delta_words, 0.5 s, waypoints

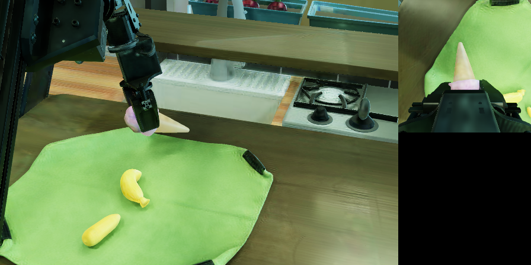R -69 347 654, 25 96 -9, 30 -17 -94, 36. Camera 404, 0 49 87, 100 0 0

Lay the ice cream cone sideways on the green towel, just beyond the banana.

R right 8 down 8 near 18 tipaway 2 cw 19 tipright 5 close 36
